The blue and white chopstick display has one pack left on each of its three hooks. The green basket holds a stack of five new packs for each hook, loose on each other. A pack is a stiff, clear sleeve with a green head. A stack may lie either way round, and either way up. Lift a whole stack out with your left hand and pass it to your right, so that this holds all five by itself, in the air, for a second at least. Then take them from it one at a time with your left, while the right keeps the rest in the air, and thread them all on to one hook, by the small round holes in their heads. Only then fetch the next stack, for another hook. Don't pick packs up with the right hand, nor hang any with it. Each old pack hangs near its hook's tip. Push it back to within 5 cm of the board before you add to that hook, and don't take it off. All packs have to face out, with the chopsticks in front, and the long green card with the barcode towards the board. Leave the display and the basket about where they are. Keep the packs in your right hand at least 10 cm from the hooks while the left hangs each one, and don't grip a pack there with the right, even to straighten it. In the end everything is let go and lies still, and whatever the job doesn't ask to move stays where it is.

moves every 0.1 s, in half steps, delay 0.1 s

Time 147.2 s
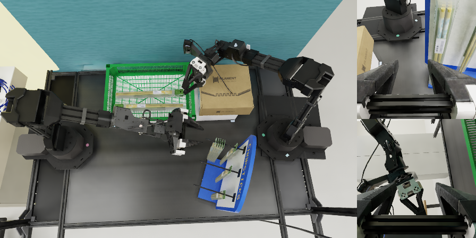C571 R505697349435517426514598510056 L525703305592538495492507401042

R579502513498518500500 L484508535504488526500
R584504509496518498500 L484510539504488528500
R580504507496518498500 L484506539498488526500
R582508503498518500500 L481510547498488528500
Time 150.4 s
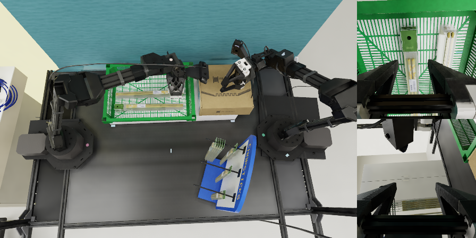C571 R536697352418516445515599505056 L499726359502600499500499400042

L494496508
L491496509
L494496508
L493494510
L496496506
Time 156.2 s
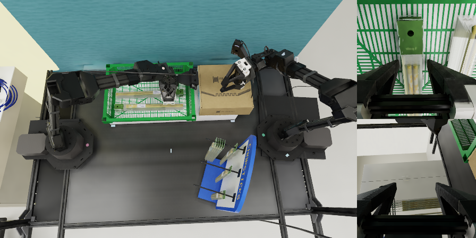C571 R536697352418516445515599505056 L492740360504600501502501400035

L500500500500500500465
L500500502500500500479
L500500500500500500480
L500500500500500500480
L500500500500500500480
L500488500
L500476502
L502450498
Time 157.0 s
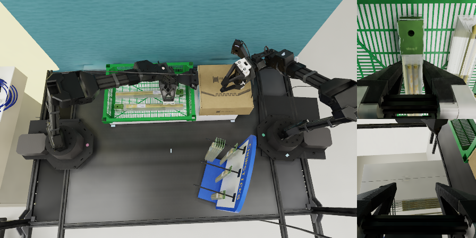C571 R536697352418516445515599505056 L492740360503600500502500400021

L504426498
L504410494
L507406488
L507424486
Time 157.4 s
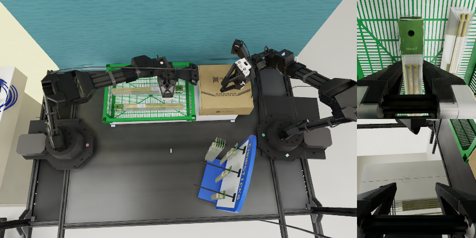C571 R536697352418516445515599505056 L491728360503600500502500400021

L508426472500508498490
L511424459500514498490
L509434458500514498490
R484500501 L509440446500520498490
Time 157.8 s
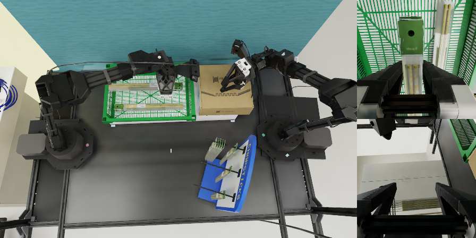C571 R536697352418516445515599505056 L491717356503600500497500400021

R470500502500496500500 L508444436500526500490
R466500502 L508452442500524500490
R446500503502490500500 L508458434500528498490
R427500508502490500500 L504468430500530500490
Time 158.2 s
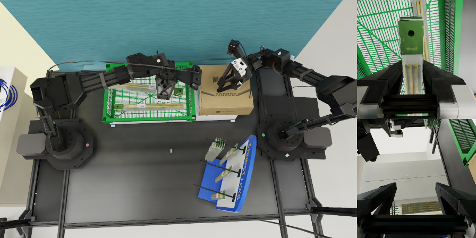C571 R531698353419516444516599505056 L491710347502600499483500401021

R424500503502488502500 L502470432500528500490
R420498501500488502500 L498478428500528500490
R418496503500486502500 L496486428498528502490
R416498501500486500500 L494490428500528502490
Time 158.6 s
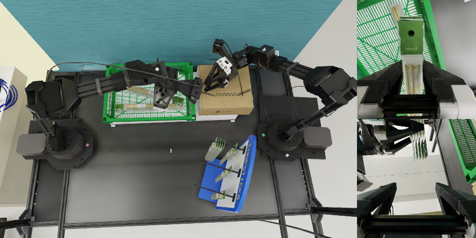C571 R518699353423516438515599506056 L491705337503600499467500406021

R414498499502486502500 L493496425498528502490
R412496497502484502500 L493498421500528502490
R414496495502484502500 L493500425500524502490
R414494493502482502500 L495502450500516502490
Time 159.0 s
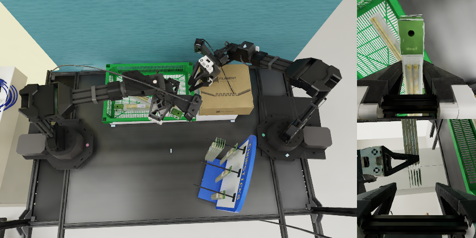C571 R503701353429516431515599507056 L489704325502600499453500412021

R414494491502482502500 L498504474498508502490
R417496489502480502500 L499506490
R417494483504478504500 L498506494
R421494477504476504500 L498504498
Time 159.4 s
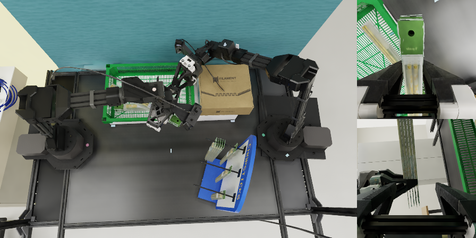C571 R489703352437516424515599508056 L489704322502600499450500413021

R429490478504478504500 L498506496
R445488479504482504500 L498504498
R457486479502484504500
R465484478502484502500
